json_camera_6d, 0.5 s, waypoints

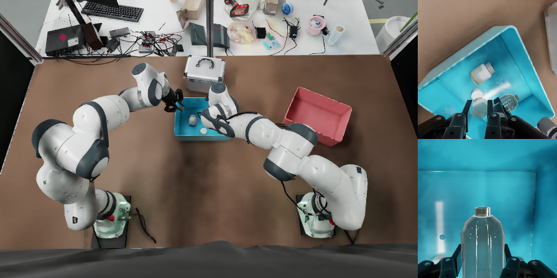R 41 -99 1414, -1 39 92, 100 -3 2, 54. L -150 -168 1272, 38 34 86, 52 -85 10, 23. Camera 1315, -1 -37 -93
{"right": {"position": [0.041, -0.099, 1.414], "rotation": [-0.031, -0.922, 0.386, 0.999, -0.025, 0.019], "gripper": 0.054}, "left": {"position": [-0.150, -0.168, 1.272], "rotation": [-0.765, -0.407, 0.500, 0.519, -0.849, 0.103], "gripper": 0.023}}

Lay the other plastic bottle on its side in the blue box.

{"right": {"position": [0.042, -0.102, 1.429], "rotation": [-0.007, -0.927, 0.375, 1.000, -0.010, -0.006], "gripper": 0.014}, "left": {"position": [-0.149, -0.168, 1.272], "rotation": [-0.764, -0.408, 0.500, 0.520, -0.848, 0.103], "gripper": 0.000}}
